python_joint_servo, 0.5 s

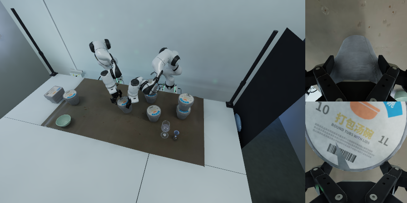R joints 12 16 20 -104 6 128 -52, 548 -32 146, 2 24 -97, 99 -16 -1, 88. L joints 5 20 -39 -100 -4 120 -106, 567 91 149, -8 -28 -96, 99 -16 -4, 88. Camera 1379 522 1171, -66 -16 -74, -24 97 0
right.servo_j([0.202, 0.272, 0.354, -1.818, 0.106, 2.243, -0.902])
right.gripper.move(0.088)
left.servo_j([0.093, 0.348, -0.682, -1.752, -0.076, 2.091, -1.853])
left.gripper.move(0.088)

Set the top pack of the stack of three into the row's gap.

right.servo_j([0.180, 0.321, 0.363, -1.897, 0.148, 2.405, -0.964])
left.servo_j([0.046, 0.426, -0.657, -1.793, -0.034, 2.232, -1.855])
